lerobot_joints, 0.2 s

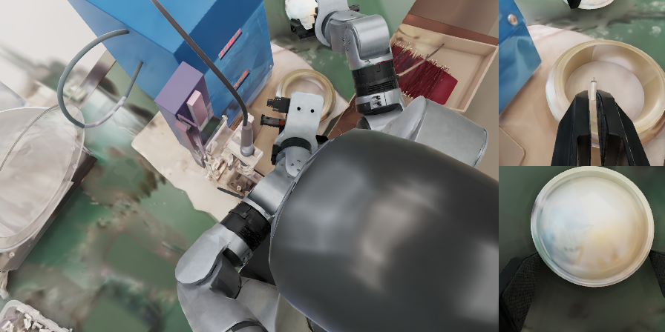R joints -15 -12 -48 -10 10 72 -4, 228 -386 11, 48 -44 -76, -68 -74 0, 79. L joints -56 -2 -92 11 -59 17 35, 164 -215 37, 36 -78 -51, -92 -40 -4, 4. Camera 98 51 718, 11 -18 -98, -85 -53 0
{"right_j1.pos": -14.6, "right_j2.pos": -12.5, "right_j3.pos": -47.7, "right_j4.pos": -9.7, "right_j5.pos": 10.4, "right_j6.pos": 71.8, "right_j7.pos": -3.7, "right_grip.pos": 96, "left_j1.pos": -55.9, "left_j2.pos": -2.4, "left_j3.pos": -91.8, "left_j4.pos": 10.7, "left_j5.pos": -59.2, "left_j6.pos": 17.3, "left_j7.pos": 35.1, "left_grip.pos": 5}

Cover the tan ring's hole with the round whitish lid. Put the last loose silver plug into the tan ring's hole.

{"right_j1.pos": -14.6, "right_j2.pos": -12.5, "right_j3.pos": -47.7, "right_j4.pos": -9.7, "right_j5.pos": 10.4, "right_j6.pos": 71.8, "right_j7.pos": -3.7, "right_grip.pos": 91, "left_j1.pos": -56.1, "left_j2.pos": -2.5, "left_j3.pos": -91.4, "left_j4.pos": 10.2, "left_j5.pos": -59.2, "left_j6.pos": 17.1, "left_j7.pos": 35.4, "left_grip.pos": 0}
